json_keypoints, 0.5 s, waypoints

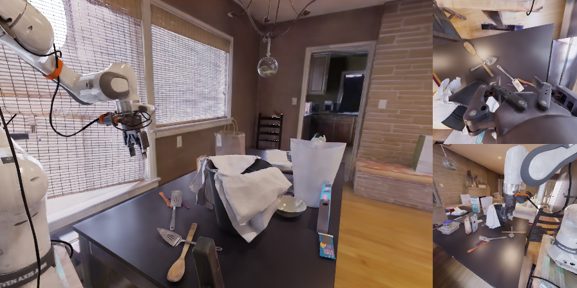R 366 176 303, 8 -8 -99, -6 99 -9, 87. Camera 14 -598 537, 70 69 -21, 70 -71 2
{"arm": {"points": [356.2, 186.4, 422.1, 369.6, 123.4, 307.6, 363.0, 229.5, 298.2]}}

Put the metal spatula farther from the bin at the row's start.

{"arm": {"points": [417.5, 192.1, 354.0, 443.2, 137.8, 240.6, 413.7, 222.9, 229.5]}}
